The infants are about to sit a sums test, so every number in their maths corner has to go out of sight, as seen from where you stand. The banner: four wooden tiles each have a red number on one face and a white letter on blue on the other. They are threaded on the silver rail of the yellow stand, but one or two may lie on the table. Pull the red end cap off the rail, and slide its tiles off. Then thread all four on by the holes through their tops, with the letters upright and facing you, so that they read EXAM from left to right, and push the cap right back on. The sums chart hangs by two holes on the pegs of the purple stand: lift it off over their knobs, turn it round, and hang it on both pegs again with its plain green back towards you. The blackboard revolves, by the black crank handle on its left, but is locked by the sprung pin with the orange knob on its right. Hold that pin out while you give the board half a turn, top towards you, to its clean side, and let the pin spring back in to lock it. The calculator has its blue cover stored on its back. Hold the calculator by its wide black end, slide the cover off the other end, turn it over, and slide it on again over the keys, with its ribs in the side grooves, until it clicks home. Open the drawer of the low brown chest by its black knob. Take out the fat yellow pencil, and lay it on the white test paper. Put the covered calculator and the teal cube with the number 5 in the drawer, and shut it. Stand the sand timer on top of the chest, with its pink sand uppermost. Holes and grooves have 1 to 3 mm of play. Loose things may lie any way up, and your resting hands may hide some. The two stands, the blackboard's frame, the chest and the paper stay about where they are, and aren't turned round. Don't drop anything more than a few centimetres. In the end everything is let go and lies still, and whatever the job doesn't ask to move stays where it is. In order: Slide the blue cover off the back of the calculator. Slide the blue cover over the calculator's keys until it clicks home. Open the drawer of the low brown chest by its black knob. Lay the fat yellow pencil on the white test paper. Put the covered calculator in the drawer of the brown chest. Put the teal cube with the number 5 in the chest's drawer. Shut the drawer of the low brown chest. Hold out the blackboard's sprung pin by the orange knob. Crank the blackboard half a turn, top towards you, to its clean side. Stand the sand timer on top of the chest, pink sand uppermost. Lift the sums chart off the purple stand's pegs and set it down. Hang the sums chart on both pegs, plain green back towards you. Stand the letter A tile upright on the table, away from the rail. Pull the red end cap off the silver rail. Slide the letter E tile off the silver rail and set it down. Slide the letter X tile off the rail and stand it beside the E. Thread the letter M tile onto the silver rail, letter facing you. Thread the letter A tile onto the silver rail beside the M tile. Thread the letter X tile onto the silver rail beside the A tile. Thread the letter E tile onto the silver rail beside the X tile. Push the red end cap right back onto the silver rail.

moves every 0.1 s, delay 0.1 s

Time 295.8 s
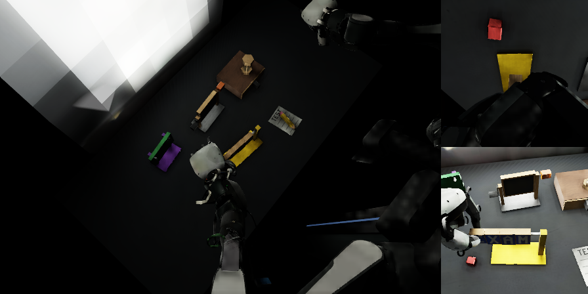C574 R580708406480598493462499593030 L502729307542582538433500574014

L507500506
L505499504
L502499502
hold
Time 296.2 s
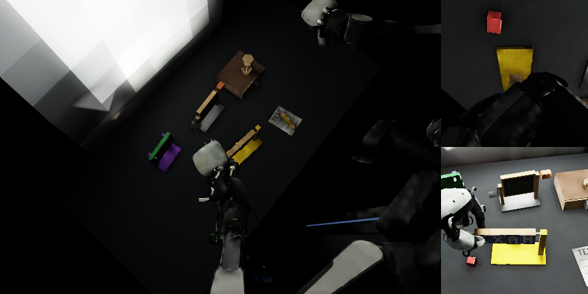C574 R580708406480598493462499593030 L503729308542582538433500575014

hold
hold
L500500501500500500524
L500500500500500500524
L500500500500500500519
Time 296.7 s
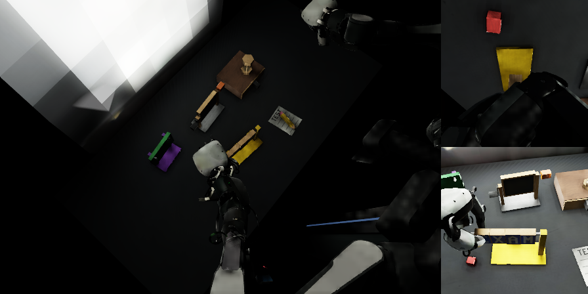C574 R580708406480598493462499593030 L503728308542582538434500575017

L500500500500500500511
L499500500500500500508
L500501500500500500506
L500500500500500500505
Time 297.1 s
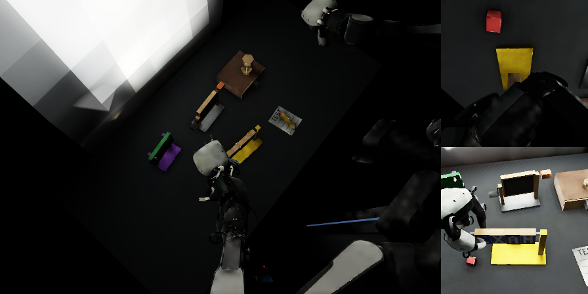C574 R580708406480598493462499593030 L503728308543582538433500575026

L500500500500500500505
L499500499500500501505
L499500499500500501505
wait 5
L498487498500500500507
L495474496500500500507
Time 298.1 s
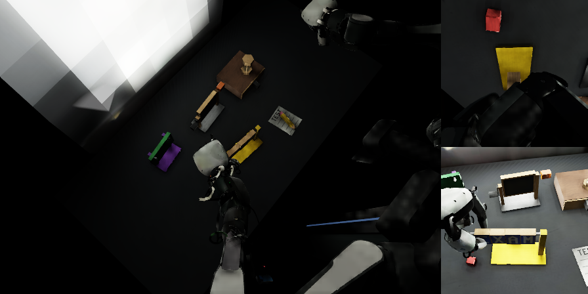C574 R580708406480598493462499593030 L504728308543582538434500575027

L490464492501500500506
L485461489502499501505
L479480483501500503505
L476499479501502504505
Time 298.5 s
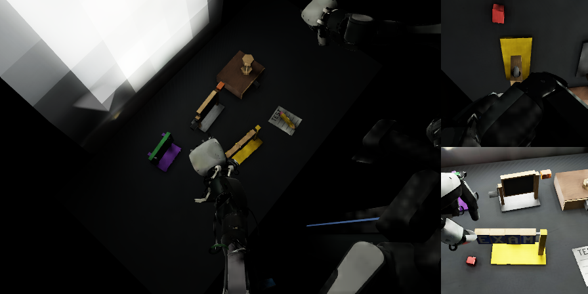C574 R580708406480598493462499593030 L500715305544581540434498575029

L475521475497504506500
L477531475496505506500
L482529480496504504500
L493533484497505501500
